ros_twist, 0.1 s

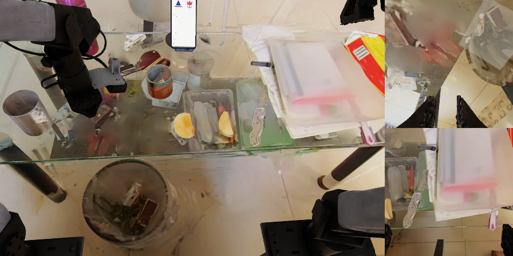R 275 -331 307, 48 -3 -88, -3 -100 1, 94. L 322 190 25, 0 0 -100, -90 -44 0, 20. Camera -82 0 558, 54 -8 -84, -8 -100 5

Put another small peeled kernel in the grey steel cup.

right_twist: {linear: {x: 0.000, y: 0.000, z: 0.000}, angular: {x: 0.00, y: 0.00, z: 0.00}}
right_gripper: {position: 0.094}
left_twist: {linear: {x: 0.000, y: 0.000, z: 0.000}, angular: {x: 0.00, y: 0.00, z: 0.00}}
left_gripper: {position: 0.021}
